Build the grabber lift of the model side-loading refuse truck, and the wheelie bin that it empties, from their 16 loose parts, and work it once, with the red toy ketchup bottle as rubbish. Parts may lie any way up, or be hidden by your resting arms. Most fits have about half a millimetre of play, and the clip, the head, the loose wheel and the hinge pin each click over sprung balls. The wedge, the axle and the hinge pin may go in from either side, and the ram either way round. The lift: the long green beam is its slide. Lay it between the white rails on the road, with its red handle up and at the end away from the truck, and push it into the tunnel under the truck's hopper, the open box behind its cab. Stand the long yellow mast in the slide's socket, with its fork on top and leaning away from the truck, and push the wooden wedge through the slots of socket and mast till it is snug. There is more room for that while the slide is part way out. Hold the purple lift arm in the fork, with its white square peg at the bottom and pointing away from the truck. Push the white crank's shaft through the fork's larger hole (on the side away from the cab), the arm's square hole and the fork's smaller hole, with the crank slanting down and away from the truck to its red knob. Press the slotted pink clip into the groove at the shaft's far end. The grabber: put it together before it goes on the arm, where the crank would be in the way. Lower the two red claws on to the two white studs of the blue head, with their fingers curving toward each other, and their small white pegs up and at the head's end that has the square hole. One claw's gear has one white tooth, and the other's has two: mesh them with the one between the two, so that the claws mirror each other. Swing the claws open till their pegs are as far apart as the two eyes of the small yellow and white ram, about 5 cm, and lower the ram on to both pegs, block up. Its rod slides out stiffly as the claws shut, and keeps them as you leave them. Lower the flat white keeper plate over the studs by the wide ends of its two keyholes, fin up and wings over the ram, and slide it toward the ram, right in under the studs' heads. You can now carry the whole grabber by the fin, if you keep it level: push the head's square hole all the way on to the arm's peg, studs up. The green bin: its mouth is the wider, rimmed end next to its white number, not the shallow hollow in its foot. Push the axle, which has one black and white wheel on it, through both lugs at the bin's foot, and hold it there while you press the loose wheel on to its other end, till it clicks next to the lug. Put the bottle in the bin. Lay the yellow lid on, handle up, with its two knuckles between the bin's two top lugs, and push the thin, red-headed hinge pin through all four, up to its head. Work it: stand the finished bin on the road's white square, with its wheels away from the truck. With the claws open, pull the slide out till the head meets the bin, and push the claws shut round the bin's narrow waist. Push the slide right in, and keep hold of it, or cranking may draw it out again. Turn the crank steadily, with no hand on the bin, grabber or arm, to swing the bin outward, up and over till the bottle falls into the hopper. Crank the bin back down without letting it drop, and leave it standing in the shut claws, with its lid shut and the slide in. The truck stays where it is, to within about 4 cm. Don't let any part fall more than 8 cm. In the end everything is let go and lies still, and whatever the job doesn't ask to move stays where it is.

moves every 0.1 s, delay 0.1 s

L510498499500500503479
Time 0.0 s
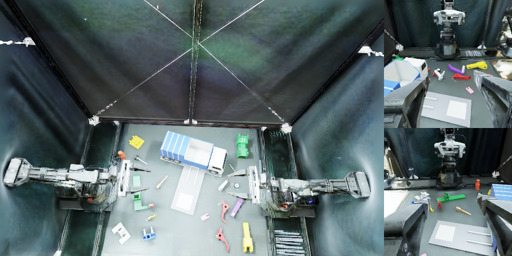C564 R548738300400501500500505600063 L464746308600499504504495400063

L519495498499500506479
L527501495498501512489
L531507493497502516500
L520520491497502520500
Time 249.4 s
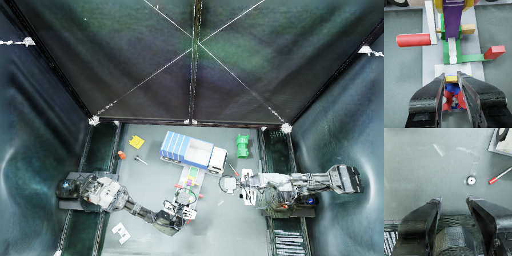C564 R565771299484599498506503600032 L500803295515569571597505474016

L499503500
L498501500
L498501500
L498501500
L498501500
L499501500500501501522
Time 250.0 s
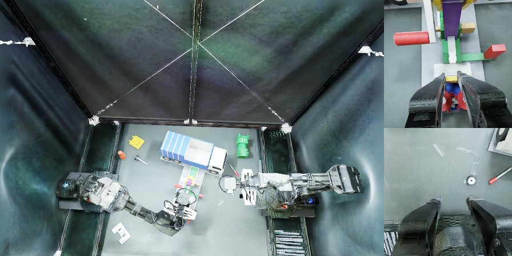C564 R565771299484599498506503600032 L500804295515569571597506474016

L499501500500501501522
L499501500500500501517
hold
hold
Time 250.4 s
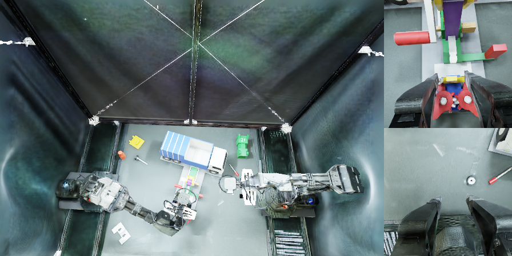C564 R565771299484599498506503600032 L499804295515569571596506474036

hold
hold
L500493495
L498488490500499499500
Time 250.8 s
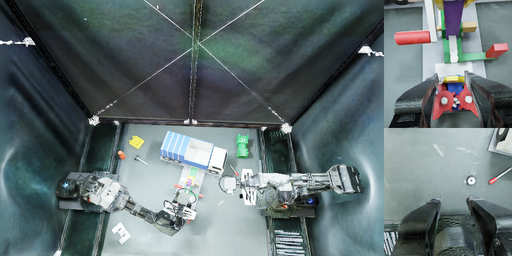C564 R565771299484599498506503600032 L499804295514569572596507475036

L497480482
L497473474
L489471471496503499500
L480473470492505500500
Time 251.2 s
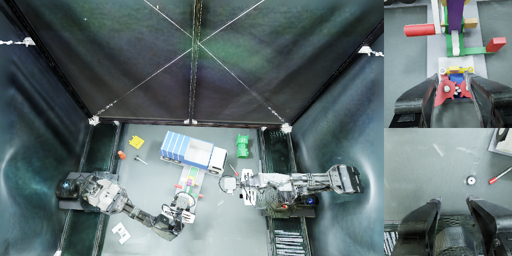C564 R565771299484599498506503600032 L496799289513569572596509475036

L477478474491505501500
L471484478490506503500
L467490480489507505500
L467492481489507504500
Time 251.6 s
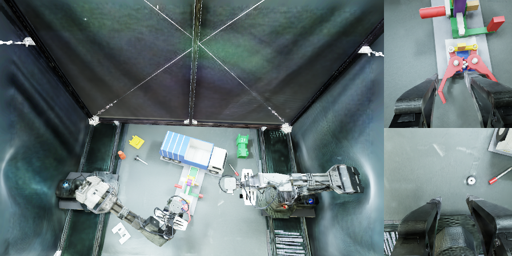C564 R565771299484599498506503600032 L486794281514577563594511467036

L466495482489508505500
L463497481488508505500
L466497483489507505500
L464499483489507505500
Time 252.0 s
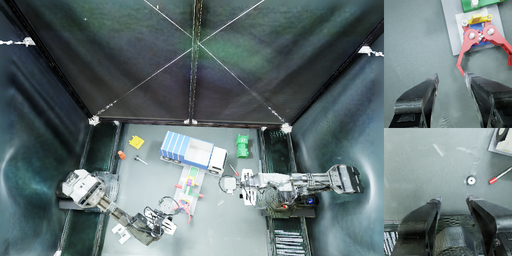C564 R565771299484599498506503600032 L473793275513585551589512457036

L463500483489508505500
L464501483489507505500
L464502483489507505500
L462503483488508506500
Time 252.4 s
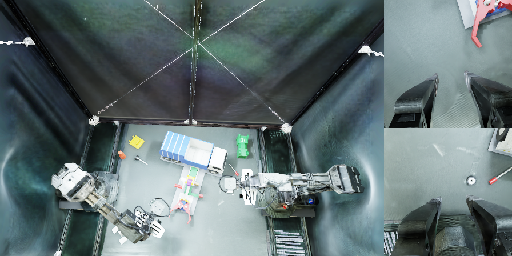C564 R565771299484599498506503600032 L459793270510592538583513446036

L464504485489507506500
L463505484489507506500
L462506484489507506500
L464506485489507505500
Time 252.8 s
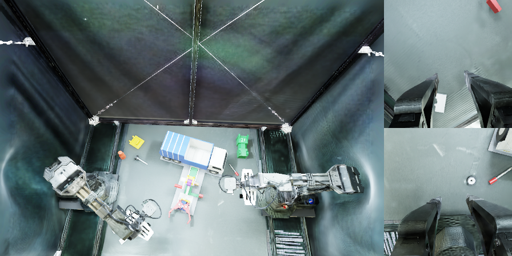C564 R565771299484599498506503600032 L448794266506596527578512438036

L463508485489507506500
L463509486489507506500
L466509487490506506500
L477506490493504504500
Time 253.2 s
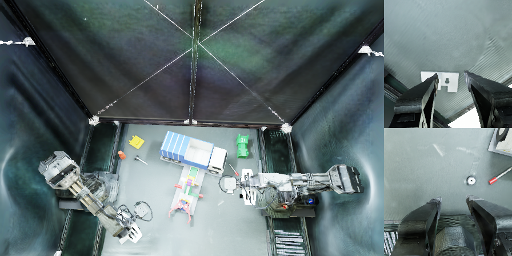C564 R565771299484599498506503600032 L435797262501599514571509430036

L481508493495502503500
L484510493496502502500
L484510493497502502500
L487509494497502502500
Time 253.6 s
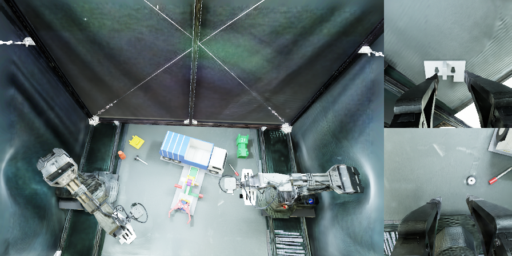C564 R565771299484599498506503600032 L429799260498600509569508428036

L489508496498502502500
L490507497
L491506496498501501500
L491507496
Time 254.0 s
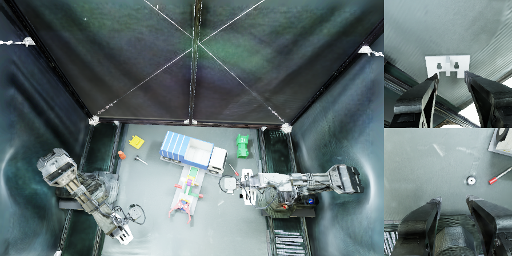C564 R565771299484599498506503600032 L427801259497600508567508426036

L492506497498500501500
L493505497
L495504498
L496503499
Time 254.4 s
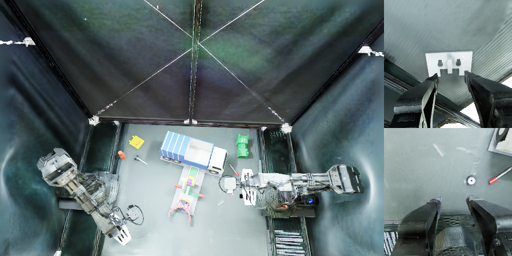C564 R565771299484599498506503600032 L425802259497600506566507426036

L498502499
L498502499
L498502499
L498502499
L499502500
L498501500
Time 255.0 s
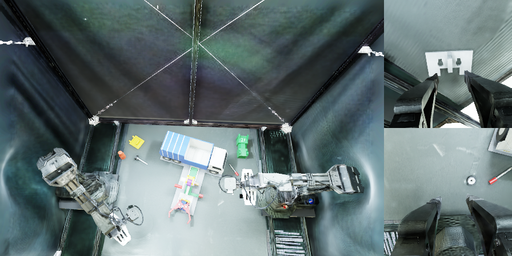C564 R565771299484599498506503600032 L424802258497600506566506425036

hold
hold
hold
hold
L501503500499500500487
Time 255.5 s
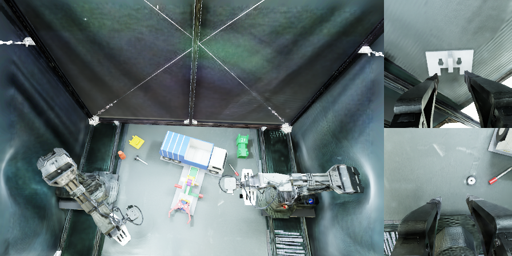C564 R565771299484599498506503600032 L424803258496600506567507426036

L502506500499500501487
L501513500499500501493
L501517501
L501517501
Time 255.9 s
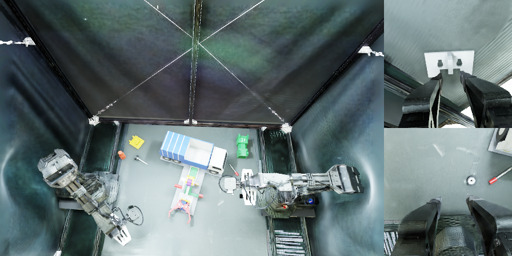C564 R565771299484599498506503600032 L424806258496600504567506426024

L501511501
L501509502
L501509502
L501510501
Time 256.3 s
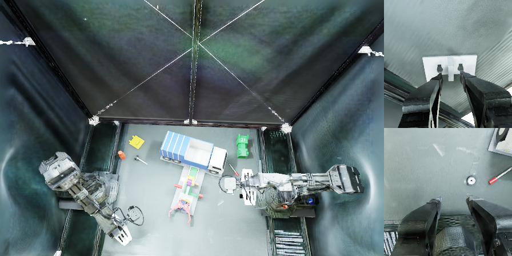C564 R565771299484599498506503600032 L424810258496600504567506426024

L501510501
L501509502
L501509501
L501507502
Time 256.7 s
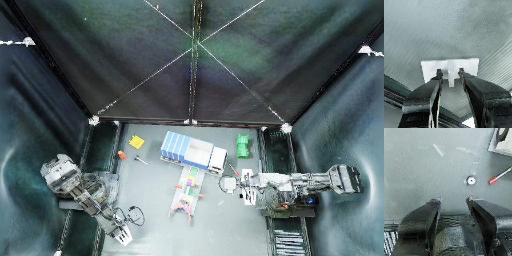C564 R565771299484599498506503600032 L424813258496600504567506426024

L501504502
L501502502
L501501502
hold
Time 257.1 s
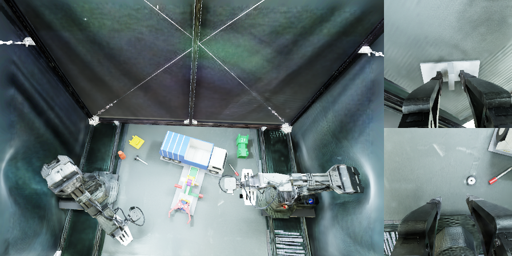C564 R565771299484599498506503600032 L424813258496600504567506426024

hold
hold
hold
L500500500500501500476
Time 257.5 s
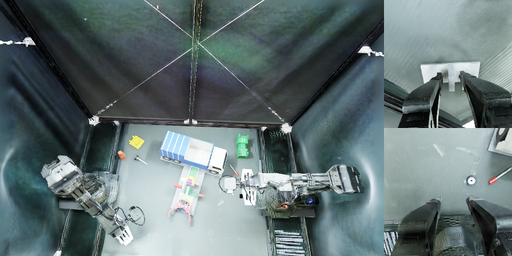C564 R565771299484599498506503600032 L424813258496600504567506426024

L500500500500500500476
L500500500500500500490
L500500500500500500493
L500500500500500500493
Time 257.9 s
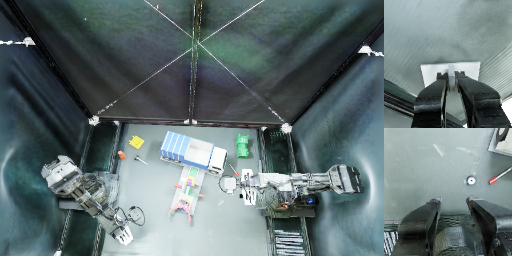C564 R565771299484599498506503600032 L424813258495600505566506425008

L500500500500500500493
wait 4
L500495500
L500489500
L500480499
L502473497
L510469498499507498493
L516469500499513498493
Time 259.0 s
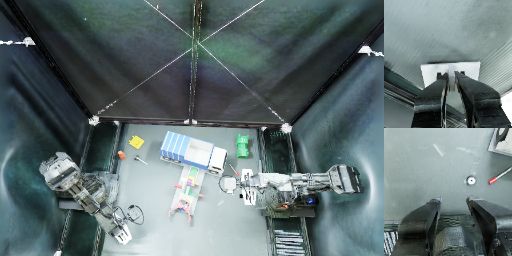C564 R565771299484599498506503600032 L424807260494600506564508424008

L522474503498518499493
L524479503498520499493
L524484503498520499493
L524486503499521498493
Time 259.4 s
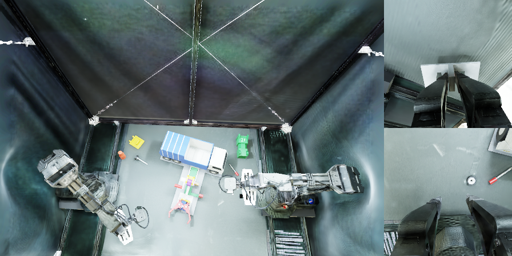C564 R565771299484599498506503600032 L430801262496600506543507410008

L524488504499521499493
L525488504499521499493
L526489504499521499493
L526490504499521498493
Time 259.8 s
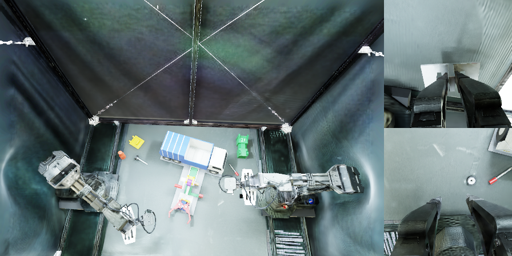C564 R565771299484599498506503600032 L437798265497600507516507402008

L526490504499521498493
L526490505499521498493
L526490505499521499493
L527490505499521498493
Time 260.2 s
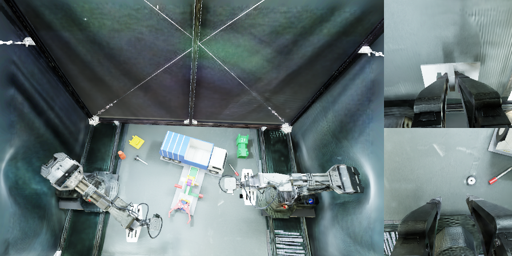C564 R565771299484599498506503600032 L445796269498600507488507401008

L527491505499521498493
L527491504499521498493
L527491504499521498493
L528491505499521498493
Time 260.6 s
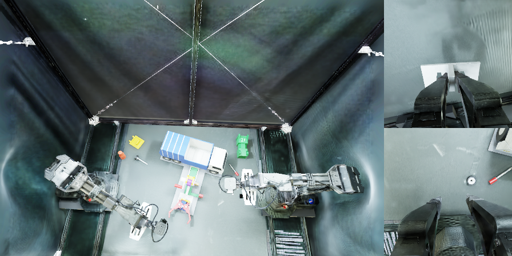C564 R565771299484599498506503600032 L453795272500600506462506408008

L528491505499521498493
L527492506499521498493
L527491505499522498493
L528491505499521498493
